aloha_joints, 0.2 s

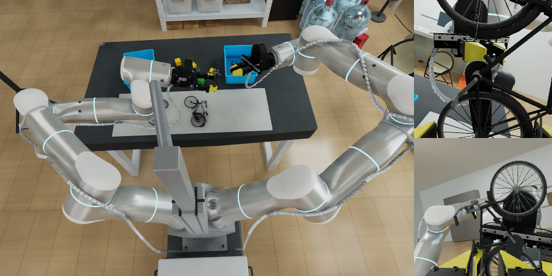R joints -29 -38 37 90 26 8 -87, 507 -162 269, -41 90 11, 87 43 -24, 18. L joints 35 -57 -39 125 15 78 67, 495 -75 220, 0 -98 -20, -95 -6 30, 76. Camera -174 -47 1000, 45 1 -89, -3 -100 -2
[0.607, -0.997, -0.675, 2.186, 0.257, 1.363, 1.166, 0.90, -0.498, -0.667, 0.645, 1.563, 0.452, 0.144, -1.523, 0.21]

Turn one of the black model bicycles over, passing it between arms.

[0.607, -0.997, -0.676, 2.186, 0.257, 1.363, 1.166, 0.43, -0.487, -0.663, 0.649, 1.593, 0.460, 0.178, -1.523, 0.21]
